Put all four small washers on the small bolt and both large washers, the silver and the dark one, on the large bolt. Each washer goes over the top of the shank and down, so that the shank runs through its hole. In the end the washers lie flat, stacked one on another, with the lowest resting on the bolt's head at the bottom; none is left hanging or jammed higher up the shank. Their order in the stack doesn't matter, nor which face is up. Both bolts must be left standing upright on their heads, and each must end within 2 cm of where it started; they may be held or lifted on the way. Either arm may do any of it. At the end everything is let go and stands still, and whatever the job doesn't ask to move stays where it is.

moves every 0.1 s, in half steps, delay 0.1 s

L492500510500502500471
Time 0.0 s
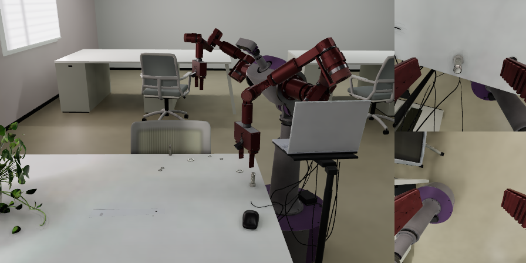C520 R503644824500600496470503595092e523588913 L555683626503600501466500594092e618556592

L486500520500502500471
L461500549501506498490
L438502575501512496500
L426504590501514496500
L422504597501514498500e390498566
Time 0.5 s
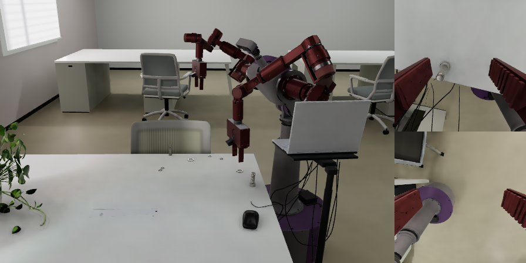C520 R503644824500600496470503595092e523588913 L542682640504600501474500597065e603555600

L420504596501516498500e395502570
L419502598501516496500
L420502596501516498500
L424504598501516498500
L424504596499514496500
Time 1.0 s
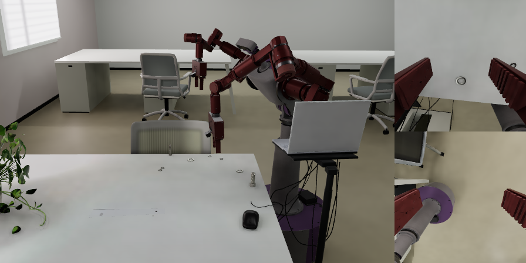C520 R503644824500600496470503595092e523588913 L519682666505600500489500599064e577559618

L422504597499514496500
L421504599501516496500
L423504600501516496500
L434512587501512498500
L445520574501510498500
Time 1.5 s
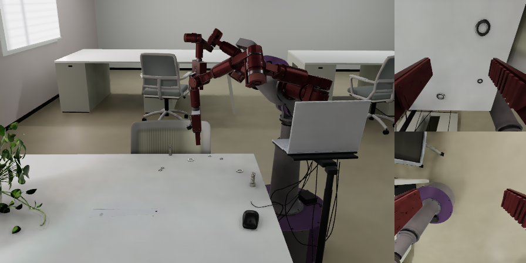C520 R503644824500600496470503595092e523588913 L498682691507600499503501600064e558570637

L466542547501506498500
L483562528e475536540
L495572509e480532525
L499572502
L504562501
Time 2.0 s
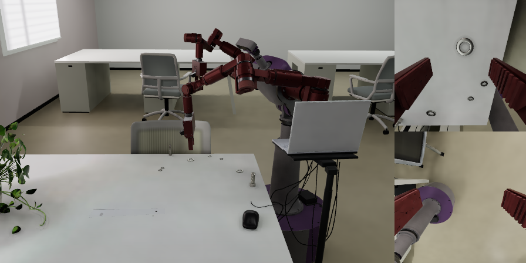C520 R503644824500600496470503595092e523588913 L493697697508600499506501600064e551579648

L504550501
L503532499
L503516499
L502506501
hold
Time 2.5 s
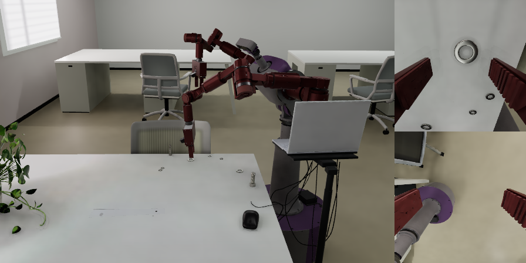C520 R503644824500600496470503595092e523588913 L493704697508600499506501600064e549584648

hold
hold
L499508502500500500489
L499516504500502500489
L498522506500500500495
L499524508
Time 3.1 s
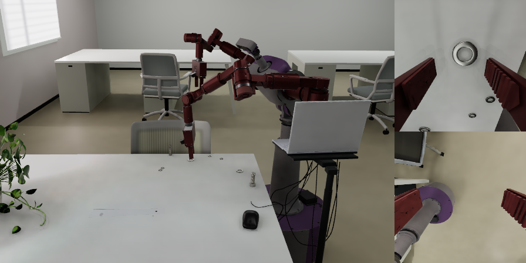C520 R503644824500600496470503595092e523588913 L493707698508600499506501600054e548586649

L500522506
L501520504
L499516502
L500512500e496518494
L500508500e497516490
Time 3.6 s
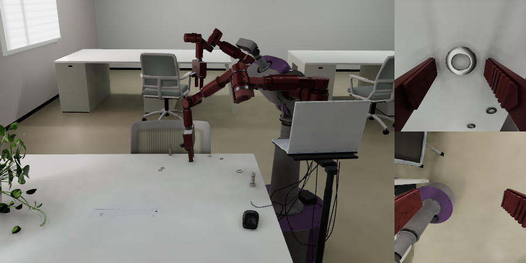C520 R503644824500600496470503595092e523588913 L492712699508600499506501600054e547589650

L501506503
L500504500
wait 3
L501496498
L503488499
L503490499
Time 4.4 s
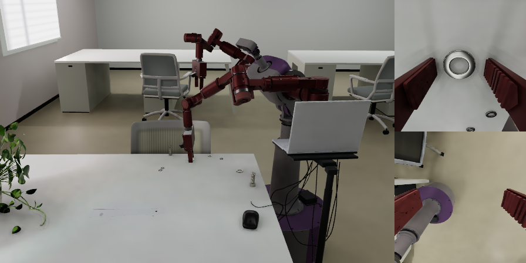C520 R503644824500600496470503595092e523588913 L492712699508600499506500600053e546591649

L503496497
L503502497
L501506498
L500508500
L500508500
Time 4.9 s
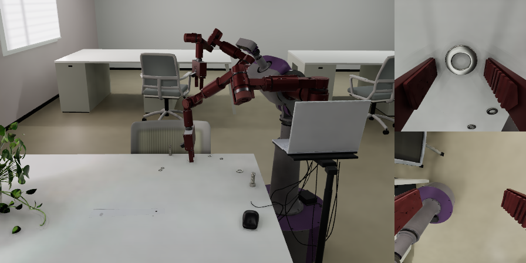C520 R503644824500600496470503595092e523588913 L493712698508600499506501600053e547590648

L500504500
Le498508493
Le498508493
hold
hold
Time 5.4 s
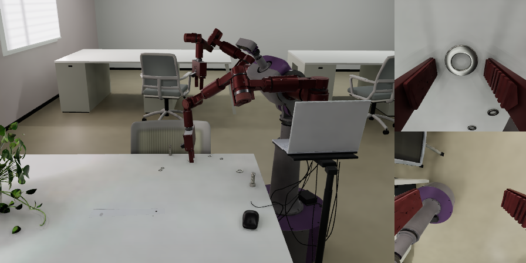C520 R503644824500600496470503595092e523588913 L493712698508600499506501600053e546591648

hold
L500494500
L500488500
L498492499
L496496501
L496502501
L497506501
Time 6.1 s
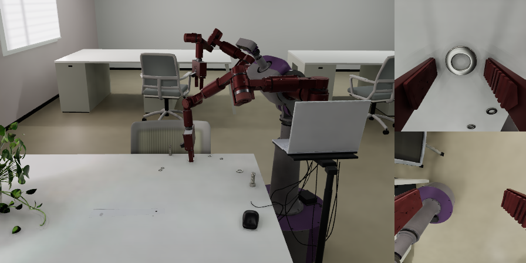C520 R503644824500600496470503595092e523588913 L492711698508600499505500600053e546591648

L500508500
L500508500
L500506500
hold
hold
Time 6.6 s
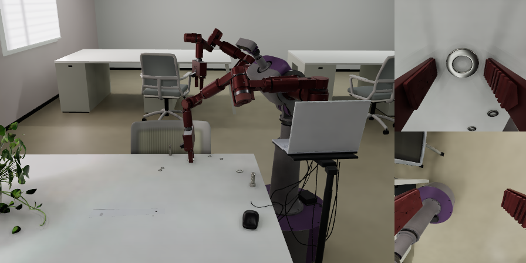C520 R503644824500600496470503595092e523588913 L493712698508600499506501600053e546592648

hold
L500500500500502500473
L500500500500500500473
L499500502500500500490
L500500500500500500492
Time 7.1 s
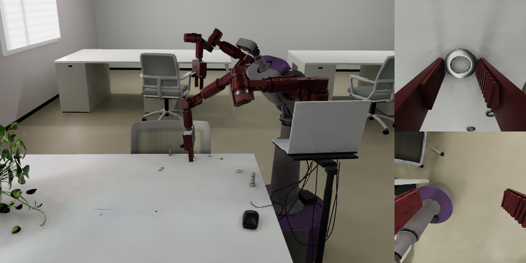C520 R503644824500600496470503595092e523588913 L493712699508600499506500600035e546591648

L501500498500500500492
L503500499500500500492
L500486500
L499472497
L510436489501502498490
L520402480499506497490
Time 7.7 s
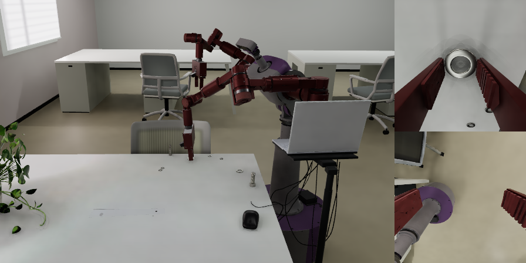C520 R503644824500600496470503595092e523588913 L494706698509600499507500600035e549587645

L546408449499514496490
L573422422500522494490
L587454408499524491490
L594480407497524490490e556450429
L593492402496524492490e556456433
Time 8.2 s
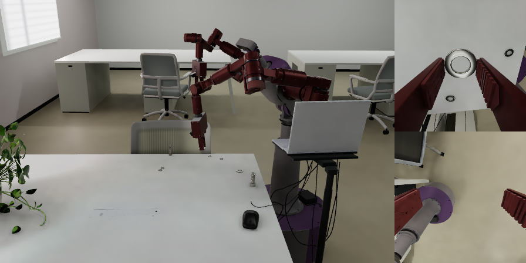C520 R503644824500600496470503595092e523588913 L513690679515599495526501597035e560572629

L593494404498524493490
L592498406496524492490
L593498404496524492490
L592498406496524492490
L595498405496526492490
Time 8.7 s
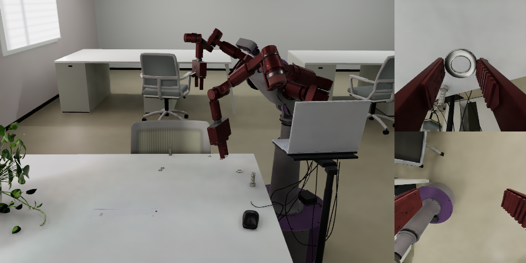C520 R503644824500600496470503595092e523588913 L538690654521597488548501588035e576565611

L592498406496526492490
L589498409495524492490
L570498430496518494490
L557498444497514497490
L531500467498508499490e530484494
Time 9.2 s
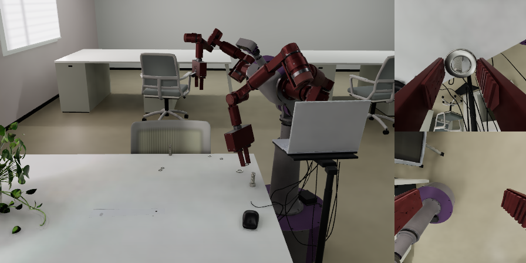C520 R503644824500600496470503595092e523588913 L559690633523595480564500577035e591562600

L514502486e511486504
L509506493
L509510493
L507510494
L507510494
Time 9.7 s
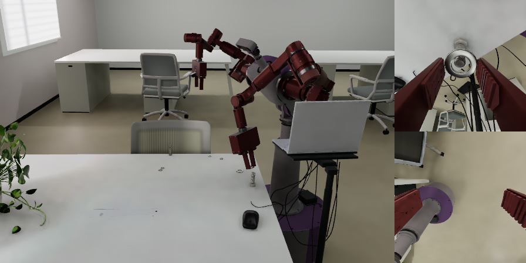C520 R503644824500600496470503595092e523588913 L561691630523595479565501576035e595560599

L506508496e497492509
L503504497e495488513
hold
hold
hold
